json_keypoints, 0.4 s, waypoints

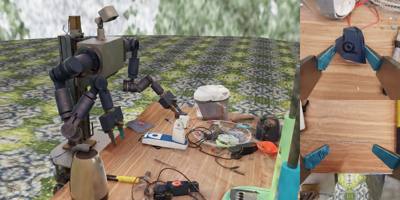R 307 -436 99, 28 -2 -96, 1 -100 2, 92. L 463 180 34, 70 1 -71, 2 -100 0, 58. Camera 950 -1740 846, -32 88 -34, 94 34 0
{"right": {"points": [273.3, -433.2, 213.9, 306.1, -379.7, 97.4, 307.4, -491.3, 100.0]}, "left": {"points": [378.5, 178.2, 119.0, 463.5, 141.0, 33.5, 461.9, 218.9, 33.6]}}

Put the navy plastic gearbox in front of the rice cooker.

{"right": {"points": [273.2, -433.2, 213.8, 306.3, -379.7, 97.4, 307.4, -491.3, 100.0]}, "left": {"points": [379.5, 178.9, 115.4, 464.6, 150.0, 29.9, 463.1, 212.3, 30.2]}}
